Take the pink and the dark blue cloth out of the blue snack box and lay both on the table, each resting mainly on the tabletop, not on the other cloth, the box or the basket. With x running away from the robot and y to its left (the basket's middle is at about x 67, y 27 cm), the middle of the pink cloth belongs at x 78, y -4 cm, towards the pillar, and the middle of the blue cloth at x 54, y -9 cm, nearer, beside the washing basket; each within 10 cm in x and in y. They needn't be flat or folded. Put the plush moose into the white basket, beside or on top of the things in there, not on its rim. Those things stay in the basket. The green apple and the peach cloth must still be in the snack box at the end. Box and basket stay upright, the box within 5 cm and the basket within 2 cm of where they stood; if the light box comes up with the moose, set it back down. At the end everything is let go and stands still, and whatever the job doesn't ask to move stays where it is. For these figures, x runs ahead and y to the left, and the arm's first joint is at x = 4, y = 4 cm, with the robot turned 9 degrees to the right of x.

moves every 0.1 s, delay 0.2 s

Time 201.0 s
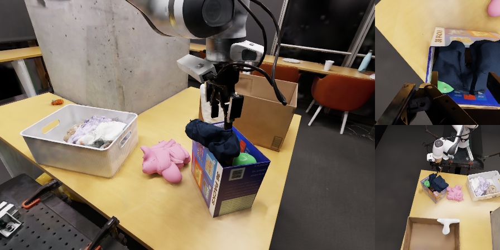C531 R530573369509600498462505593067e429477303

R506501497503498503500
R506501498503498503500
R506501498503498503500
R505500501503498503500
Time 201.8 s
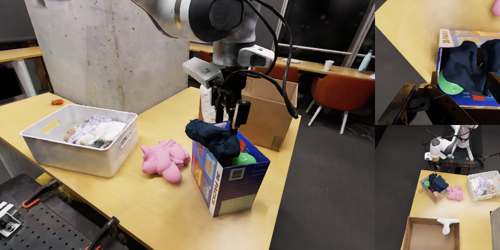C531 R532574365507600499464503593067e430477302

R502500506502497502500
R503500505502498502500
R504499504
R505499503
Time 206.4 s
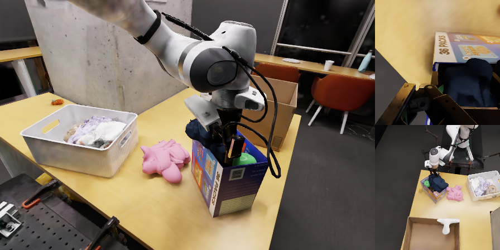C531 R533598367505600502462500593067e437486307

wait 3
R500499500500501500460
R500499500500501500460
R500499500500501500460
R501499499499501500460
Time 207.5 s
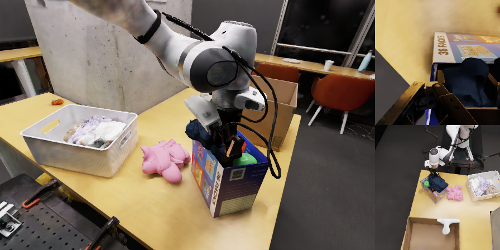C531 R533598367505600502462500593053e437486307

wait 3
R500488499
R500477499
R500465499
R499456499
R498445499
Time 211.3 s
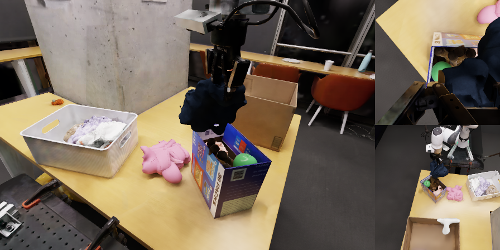C531 R525551366503600500459501591052e424471298

R453505496501481499490
R452506496501480499490
R451508495501479499490
R454508495501480499490
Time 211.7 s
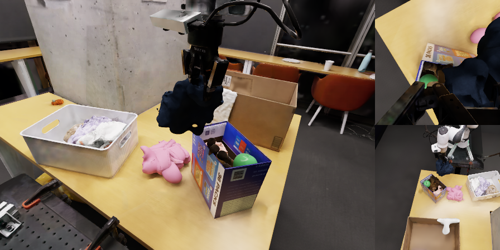C531 R511552366501600499444501583052e417466293

R454511495502480499490
R454513496502479499490
R458514496502481499490
R459518496502480499490
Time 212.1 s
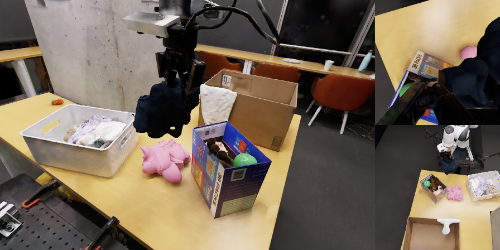C531 R496555365500600499428501569052e409462288

R460522496502480499490
R463522496502481499490
R466528497502486499490
R469532497502491498490
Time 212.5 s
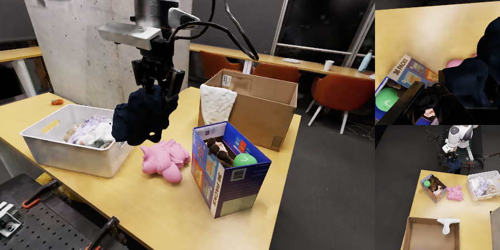C531 R485560364498600498417500556052e404460284

R471536498502494498490
R479527498502496498490
R484530498502497498490
R488533499502498497490
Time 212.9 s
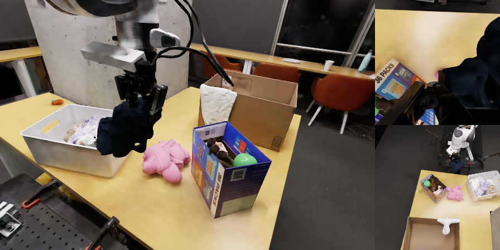C531 R475570363498600498413499549052e401459282

R488539500503499497490
R491532501502499498490
R494536502
R498540504
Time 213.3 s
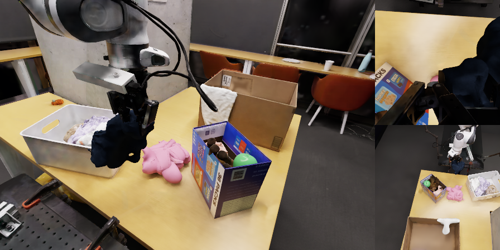C531 R470581362499600498412500547052e401459283

R500546505
R501539505
R501541505
R501543505
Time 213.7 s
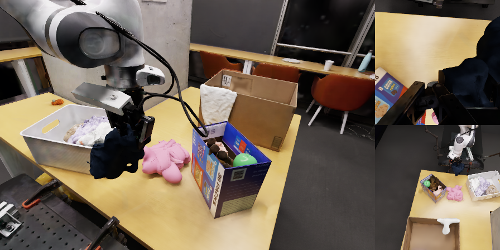C531 R468592361499600498411500546052e404461287

R500547505
R500539505
R502540504
R505542503
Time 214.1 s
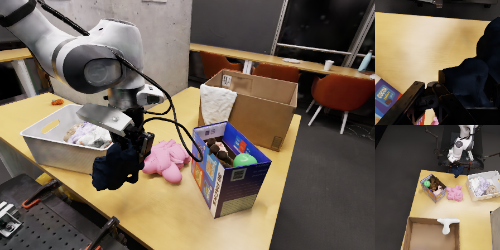C531 R467604361499600498411500546052e409464293

R507546501502502499490
R506538501502502499490
R511540497
R515541494502502499490
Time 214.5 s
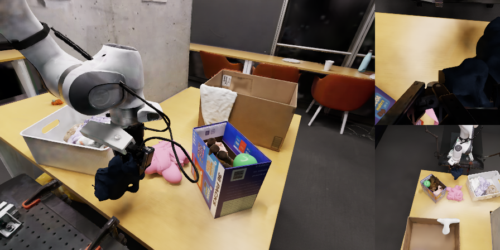C531 R467614361499600498411500546052e413467298

R519542492502502499490
R518536493
R519533493
R520529495
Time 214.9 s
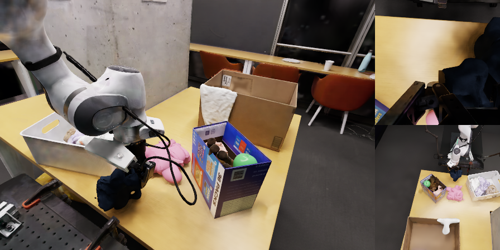C531 R469625358499600498412501547052e418472303

R520525496
R519522497
R517521498
R514522499
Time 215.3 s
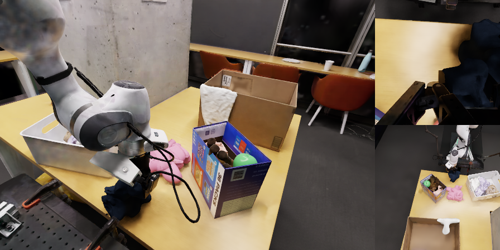C531 R472632355500600498412501547052e423476306

R512523499
R510525499
R509526499
R508527499
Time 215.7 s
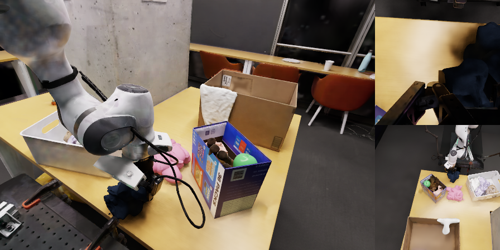C531 R475633354500600498412501547052e425477306

R506526499
R504524500
R502521500
R501519501
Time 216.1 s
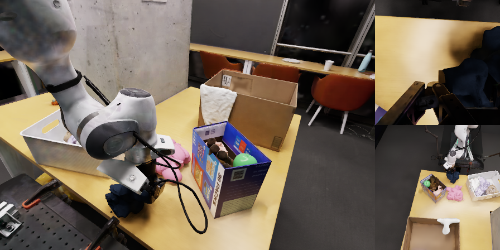C531 R477635354501600499412501548052e426478307

R502514502
R504509504
R504506504
R503503503
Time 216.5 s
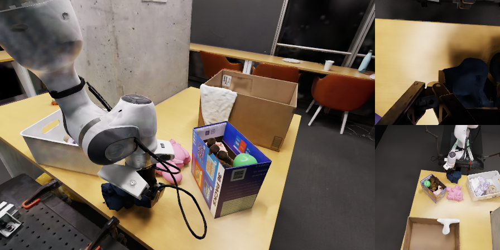C531 R476639353500600498412501547051e428481309

R502502502
hold
hold
hold
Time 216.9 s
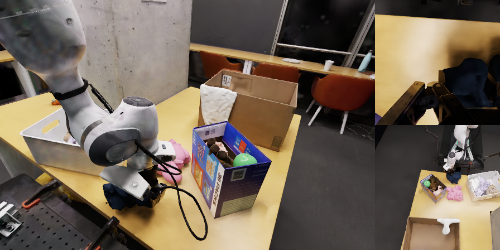C531 R477640354500600499412501547051e429481309

hold
hold
hold
hold
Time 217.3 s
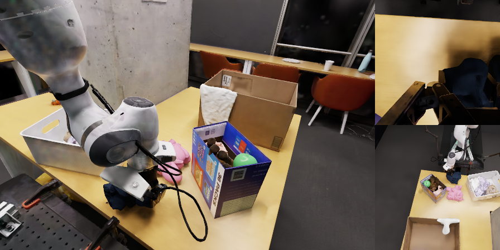C531 R477640354500600499412500547051e429482309

R500499499500500500514
R500499499500500500514
R500499499500500500514
R500499500500500500508
hold
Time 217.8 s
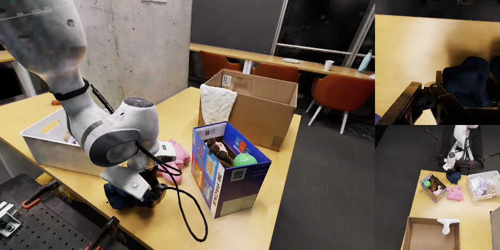C531 R477640354500600499412500548061e429482309

hold
hold
hold
hold
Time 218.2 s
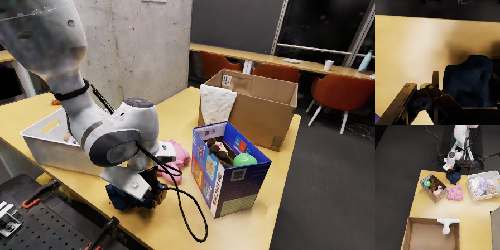C531 R477640354500600499412500548065e429482309

hold
hold
hold
hold
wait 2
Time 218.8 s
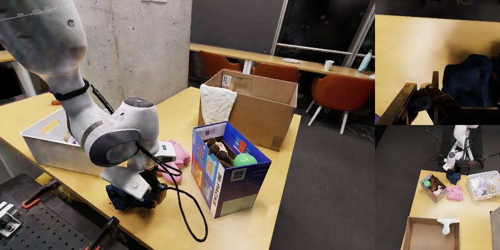C531 R477640354500600499412500548065e429482309

hold
R499476500
R499452499
R502431499
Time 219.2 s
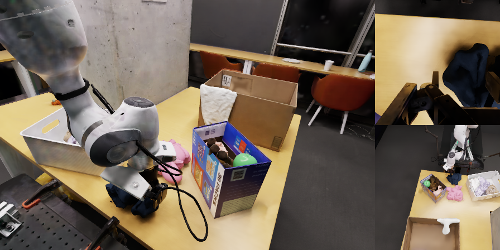C531 R478639355500600500412500548065e428480308

R502418498
R506415496499502501500
R511418495499504501500
R521425496498509501500
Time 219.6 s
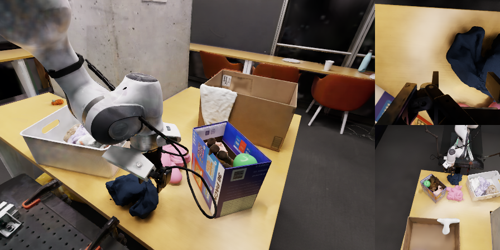C531 R481623358501600501412500548065e423474302

R529431500498513501500
R540439506498516501500
R547446510499518501500
R548460511499517501500
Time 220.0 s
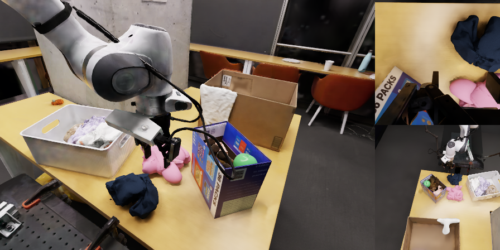C531 R487599359501600502415500553065e415466293

R546471511498516501500
R545481512498514501500
R534493510497511502500
R536499511497511502500
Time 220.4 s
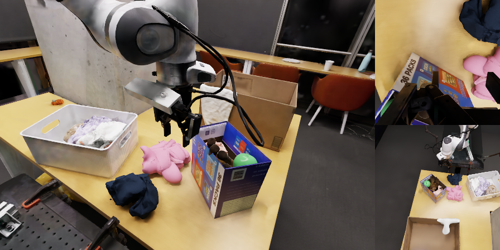C531 R500583363503600503424500565065e415466292

R540502512498512502500
R546501513498513502500
R538502510498511502500
R541506511498511501500
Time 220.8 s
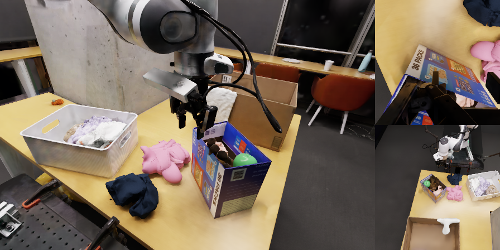C531 R512579367503600504431499572065e421470296

R543509513498512501500
R545511514497512501500
R539511512497510502500
R536513511497510502500
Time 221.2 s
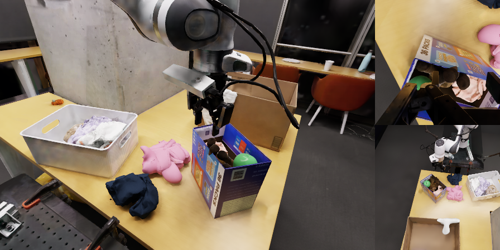C531 R521578370504600504436499577065e426474300

R532514510498509502500
R529513508498509501500
R525513507498508501500
R521512505497507501500
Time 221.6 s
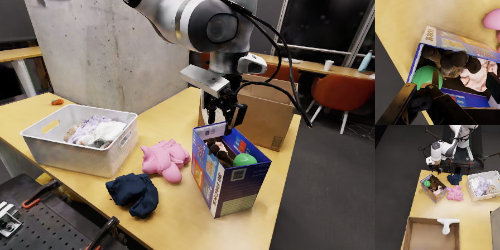C531 R530580373503600504442499581065e432481305

R518510504497506501500
R516510504497506501500
R514509503498506501500
R513510502498506501500
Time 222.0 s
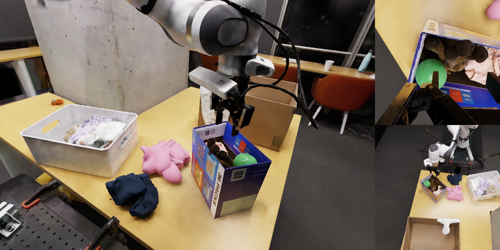C531 R536581375504600504445499583065e436486307

R513510501498505501500
R510509500497505502500
R507509500497504502500
R505508499497504501500
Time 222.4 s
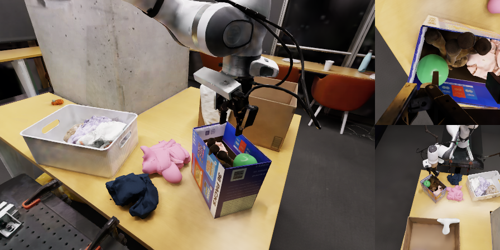C531 R539582376504600504447499585065e438489308

R504508499498503501500
R502508498497503501500
R502508498497503501500
R502507498498503501500
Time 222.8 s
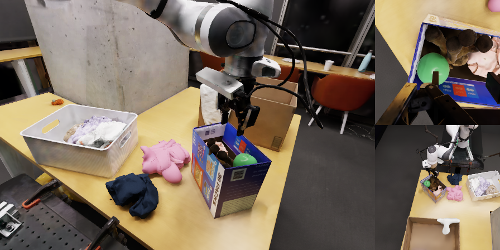C531 R540582376504600504447499585065e439490309

R502505499
R501502500
hold
R499498501
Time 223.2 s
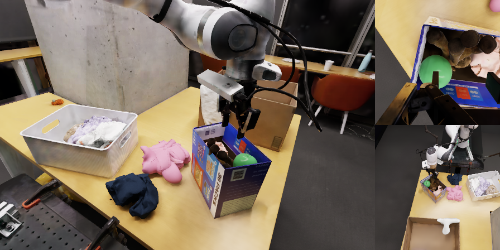C531 R540584376502600502449499586065e440492309

R499498500
hold
hold
hold
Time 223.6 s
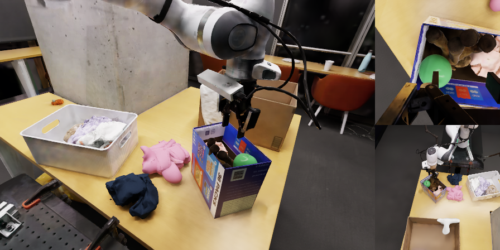C531 R541584376503600502450500586065e440493310

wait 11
R498515500500500500484
R498530501500500500484
R499535502500500500487
R502543505
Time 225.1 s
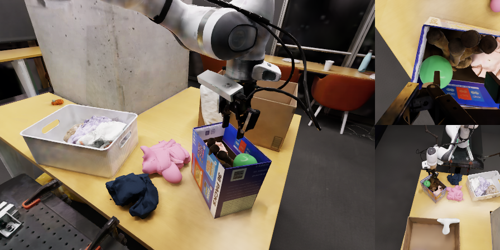C531 R540585375502600501450500587057e440493310

R504544507
R505542508
R505530508
R506524509502500498500
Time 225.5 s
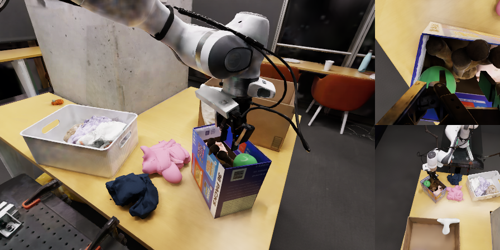C531 R539596374501600500450501587049e442495311

R506520509502500498500
R505518509502500498500
R505518508502500498500
R505517508502500498500
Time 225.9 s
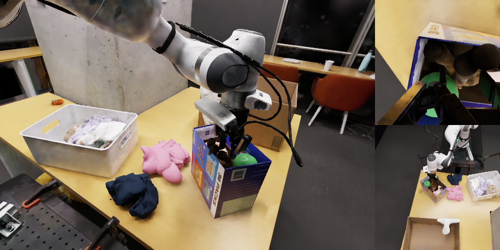C531 R539604374501600499450501587049e443499313

R505516508
R505515507
R505515507
R505515507
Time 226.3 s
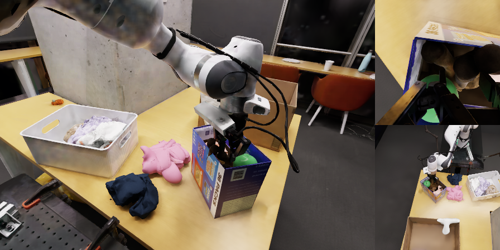C531 R539607375501600500450501587049e444500313

R505512507
R505509507
R505508506
R505508506
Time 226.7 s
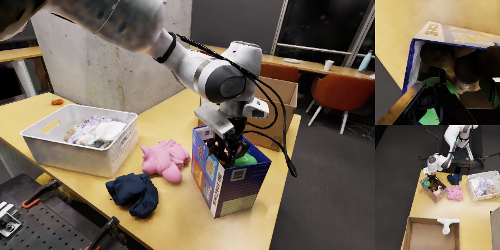C531 R540609375502600500450501587049e444501314

R504507506
R502506505
R501505504
R500504502
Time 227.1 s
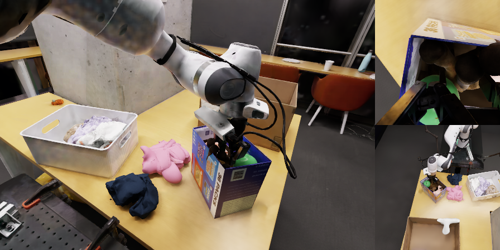C531 R540610376503600501450501587049e444502314

R500503501
R500502500
hold
hold
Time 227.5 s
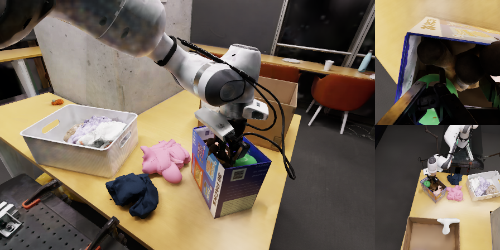C531 R541612377503600501450500587049e445503314

R501495500
R501493500
R501493500
R500494499
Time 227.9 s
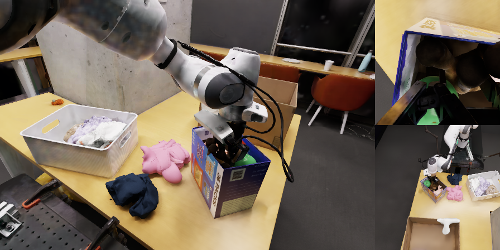C531 R541613377503600501450500587049e445504314

R499496499
R498497498
R498497498
R498497498
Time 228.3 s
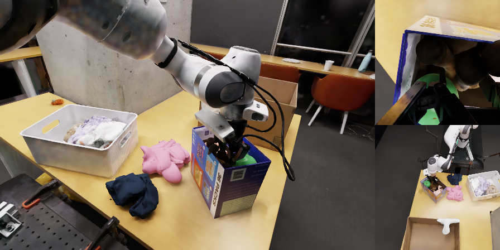C531 R541612377503600502450500587049e445504314

R498497498
R498498498
R497500498
R498500498
R498501498
